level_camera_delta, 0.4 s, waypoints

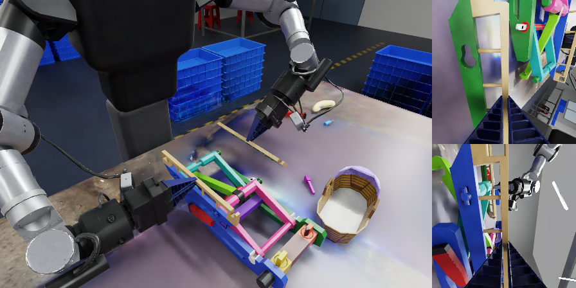R -53 423 421, 74 1 67, 2 -100 -1, 9. L 103 465 639, -57 66 -49, -49 -75 -44, 9. Camera 550, 0 60 80, 100 0 0

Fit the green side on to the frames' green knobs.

R500500500500500500491 L493473425463497542491
